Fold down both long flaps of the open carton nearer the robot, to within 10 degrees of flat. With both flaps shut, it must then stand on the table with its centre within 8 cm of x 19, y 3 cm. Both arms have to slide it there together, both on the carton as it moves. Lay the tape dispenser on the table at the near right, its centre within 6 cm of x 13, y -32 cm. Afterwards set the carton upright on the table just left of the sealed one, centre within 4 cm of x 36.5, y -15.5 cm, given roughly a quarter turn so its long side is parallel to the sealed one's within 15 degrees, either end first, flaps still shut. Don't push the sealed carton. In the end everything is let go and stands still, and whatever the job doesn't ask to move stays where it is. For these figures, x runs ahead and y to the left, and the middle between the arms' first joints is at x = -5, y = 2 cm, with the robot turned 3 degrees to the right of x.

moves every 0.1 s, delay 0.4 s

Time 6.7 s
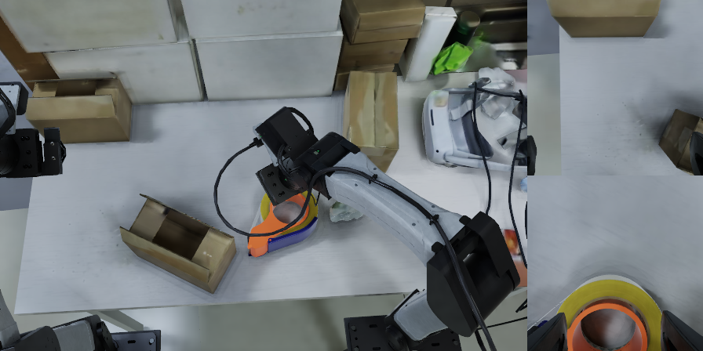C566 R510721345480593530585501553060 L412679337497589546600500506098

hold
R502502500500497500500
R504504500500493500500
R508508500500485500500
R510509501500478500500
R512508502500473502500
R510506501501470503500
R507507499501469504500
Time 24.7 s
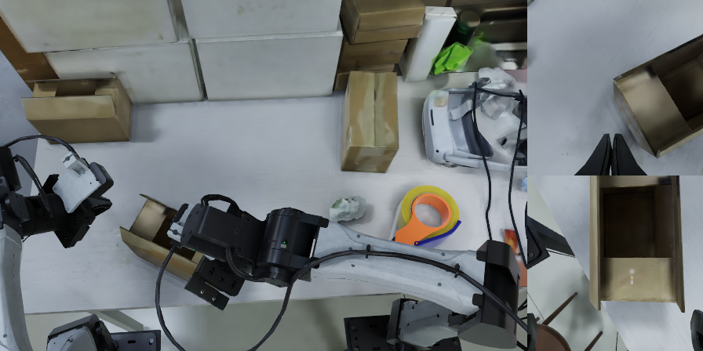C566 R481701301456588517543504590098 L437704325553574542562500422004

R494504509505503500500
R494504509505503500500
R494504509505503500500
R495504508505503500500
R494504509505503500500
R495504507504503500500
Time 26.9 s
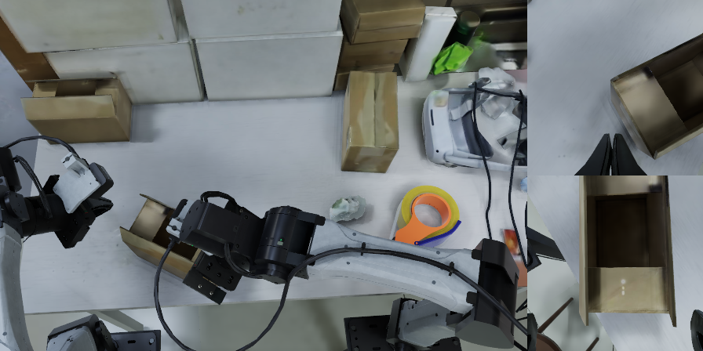C566 R480704304455587520544502590096 L437704325554573541562499422004

R496518505502500501486
R498523504501500499486
R500527504501500499486
R500524504501500499486
R501522504501501498486
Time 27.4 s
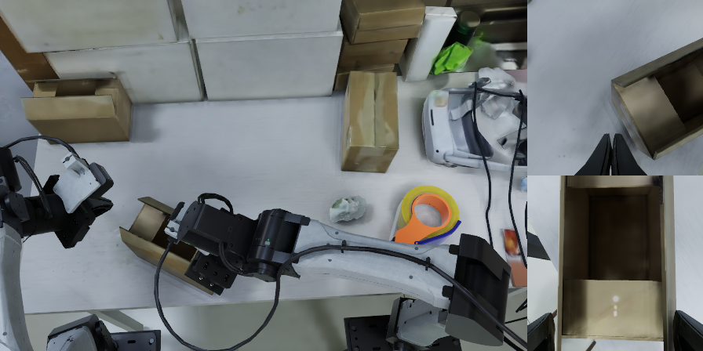C566 R478712306455587520543502590073 L437704325554573541562499422004

R500512504501501498486
R500505504501501498486
R501495504501501499488
R502484504500501500493
R504482505497502503515
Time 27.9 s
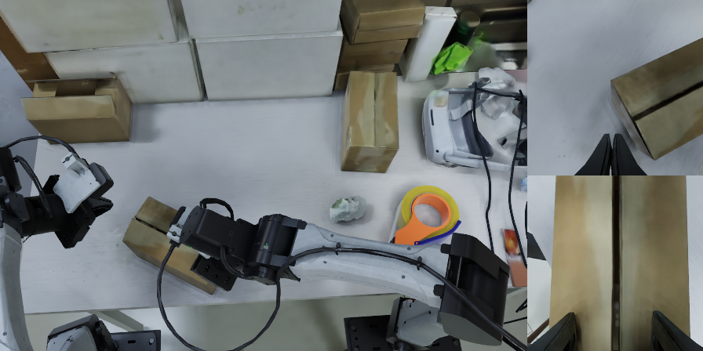C566 R477717306454587519542502591046 L437704325554573541562499422004

R508485505494502507517
R513491504491502510530
R513494502490502512521
R508498499492501511511
R503498499492500512522
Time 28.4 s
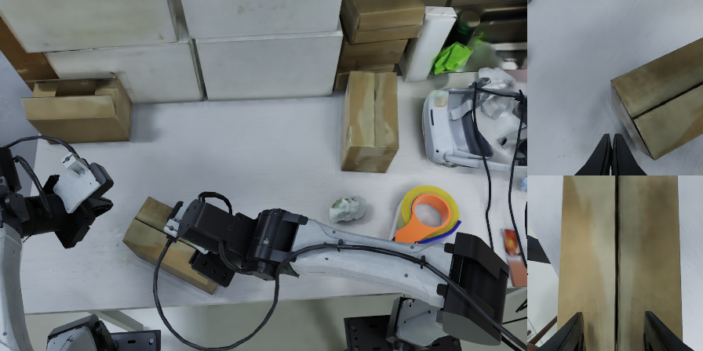C566 R476713307452586518543505590043 L437704325554573541562499422004

R502497500493500513521
R503497501493501513511
R502495501495501512509
R500495500496501511509
R498496500497501508505
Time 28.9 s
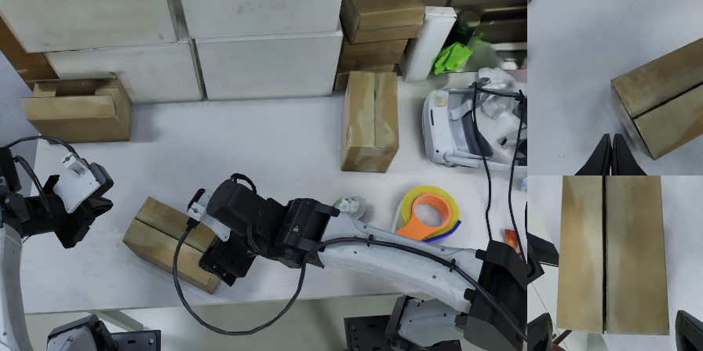C566 R482711309443582510543520588083 L437704325554573541562499422004

R498498501498501506500
R498499501499501504500
hold
R500502501
R501502501
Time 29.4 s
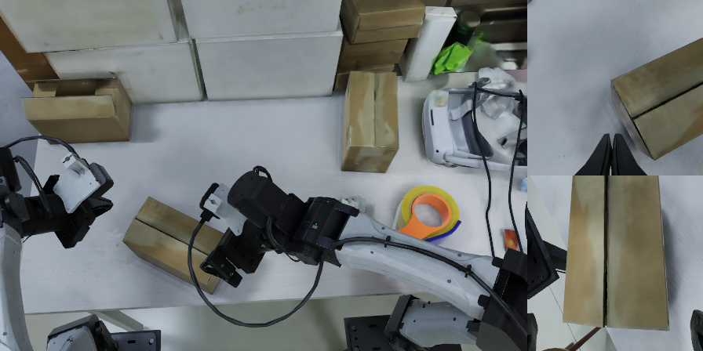C566 R483709309435575505541530586098 L437704325554573541562499422004

R501502502
R501502502
R501502502
R501502502
R501502502
R501501502
R500500501
hold
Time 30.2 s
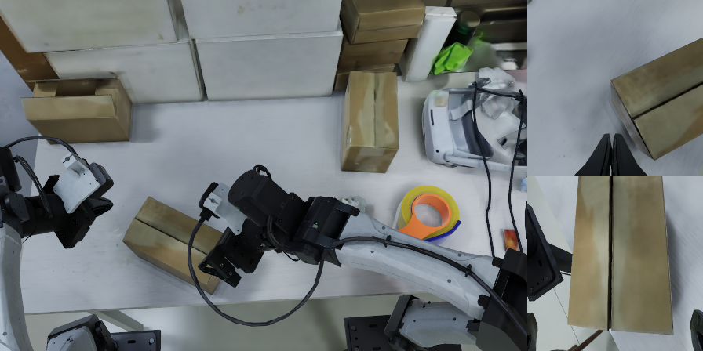C566 R483709309433574504540531586098 L437704325554573541562499422004

hold
hold
L507504498
L513508497
L524513494
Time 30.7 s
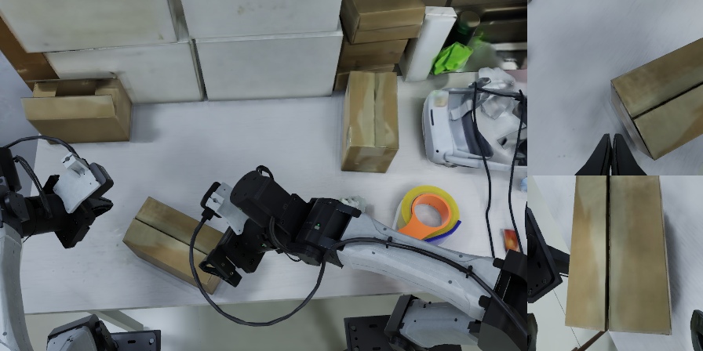C566 R483709309433574505541532586098 L437704325554573541562499422004

R500501501 L530516494
L525513498502497502500
R498506501 L522515502502494502500
R496512501 L521517505503493502500
R493520502 L515520506503493502500
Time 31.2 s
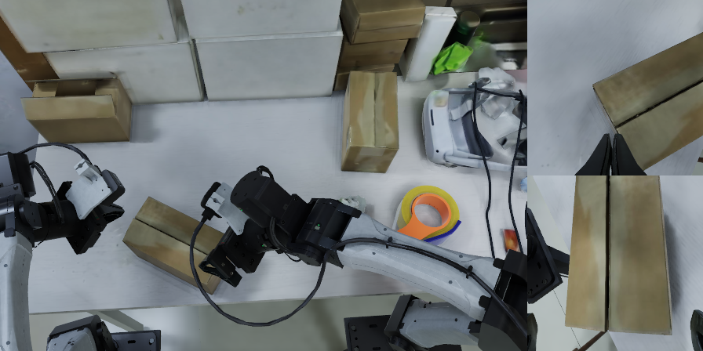C566 R483709309432573505541532586098 L443708322556573538560496420004

R490525503500501499500 L507517509504493502500
R489526503 L498513514505493502500
R488524502 L497512513505495502500
R489516497 L496511510504496502500
R489510494502501500500 L496512506501497503500
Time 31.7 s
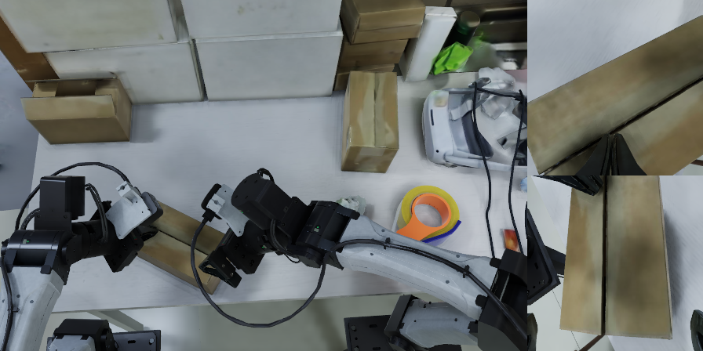C566 R482712309432573506541532585098 L454718318557574536558495419004

R491509494505502497500 L495510504500497504500
R493510495508502494500 L495510502499497504500
R494512495512501492500 L495510501498497504500
R495513497514500490500 L495510500498497504500
R496514498516500490500 L495510499497497504500
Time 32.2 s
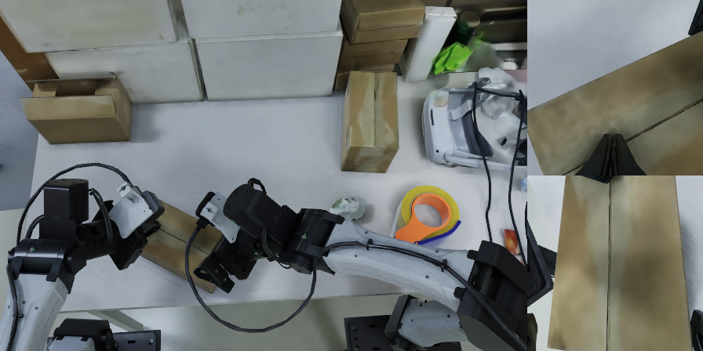C566 R479718308432573506542532585098 L455719321557571542560499420004

R497513500518500490500 L495509499497497504500
R497512501516500491500 L495506499497497504500
R497512501513500493500 L495503498497497504500
R498511502509500495500 L495503498497497504500
R498510502506500496500 L495501498497497504500
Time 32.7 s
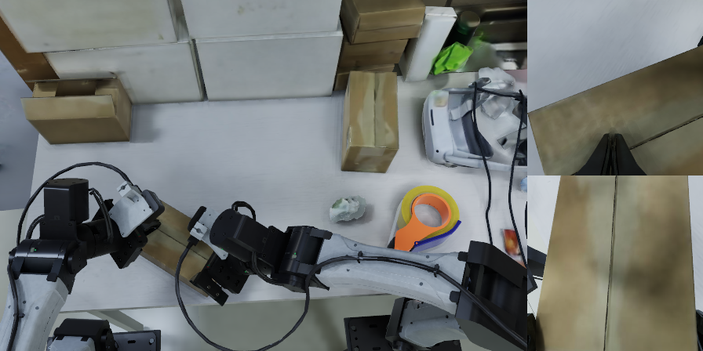C566 R478721305438576518544515588098 L455719321557570544561500421004

R498510501504499497500 L495499498497498504500
R498510501503499497500 L495499499497498504500
R499510501503499496500 L496499499498498504500
R500509500503499496500 L496499500499498504500
R500509500503499496500 L496500500499498504500
